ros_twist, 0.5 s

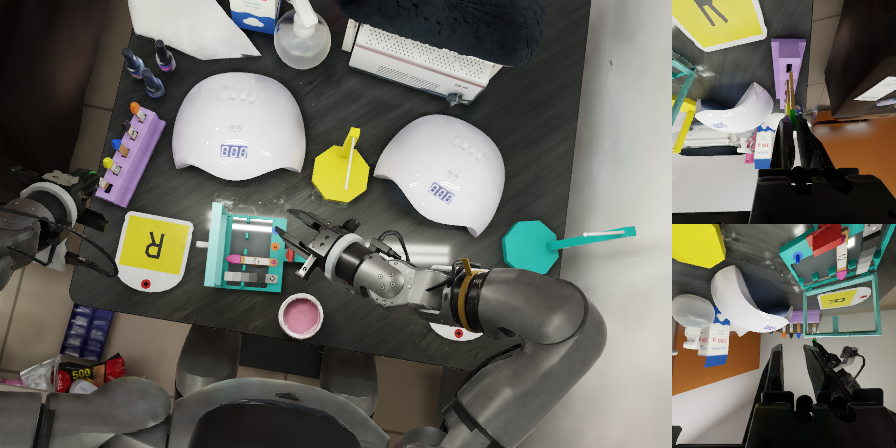R 245 27 131, 37 76 -53, -90 43 -2, 23. L 259 285 115, 58 -11 -81, 19 98 1, 5. Camera 146 30 859, 15 -9 -99, 17 -98 11

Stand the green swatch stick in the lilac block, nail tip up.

right_twist: {linear: {x: 0.000, y: 0.000, z: 0.000}, angular: {x: 0.00, y: 0.00, z: 0.00}}
right_gripper: {position: 0.024}
left_twist: {linear: {x: 0.000, y: -0.004, z: -0.006}, angular: {x: 0.00, y: 0.00, z: 0.00}}
left_gripper: {position: 0.001}
